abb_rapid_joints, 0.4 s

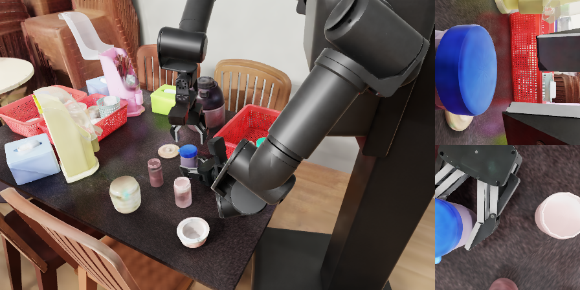R joints 78 -167 -57 -100 -85 57 6, 371 -42 144, 0 0 -100, 100 -2 0, 75. L joints 143 160 67 -66 48 -41 46, 381 -42 42, 85 -49 -21, -50 -87 0, 56. Camera 169 759 700, 12 -81 -57, -99 -14 0
T_ROB_R: MoveAbsJ [78.2,-167.4,-56.6,-99.7,-84.8,56.7,6.2], vmax, fine, tool0;
T_ROB_R: g_MoveTo 75.0;
T_ROB_L: MoveAbsJ [143.0,160.1,66.5,-66.1,48.3,-40.8,46.5], vmax, fine, tool0;
T_ROB_L: g_MoveTo 55.8;

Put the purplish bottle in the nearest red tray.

T_ROB_R: MoveAbsJ [78.9,-167.5,-57.5,-98.8,-81.6,57.4,8.8], vmax, fine, tool0;
T_ROB_R: g_MoveTo 76.1;
T_ROB_L: g_MoveTo 43.4;
